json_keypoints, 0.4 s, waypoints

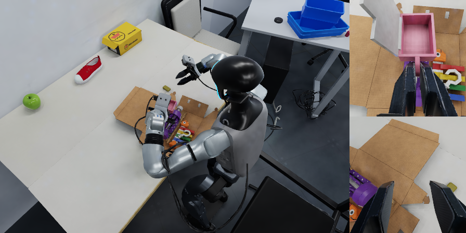R 341 -117 153, 55 67 -50, 73 -68 -12, 41. L 265 58 145, 23 -69 -68, -95 -32 1, 5. Camera -145 516 958, 37 -46 -81, -78 -63 0
{"right": {"points": [275.9, -198.0, 213.1, 319.0, -96.3, 156.8, 363.7, -137.8, 149.7]}, "left": {"points": [237.2, 141.5, 227.3, 252.9, 54.4, 145.3, 276.4, 62.4, 145.0]}}

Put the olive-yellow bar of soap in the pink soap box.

{"right": {"points": [317.0, -194.0, 182.4, 380.7, -124.8, 101.7, 403.9, -182.0, 94.9]}, "left": {"points": [237.0, 141.4, 227.3, 255.2, 55.2, 145.3, 274.1, 61.7, 145.1]}}
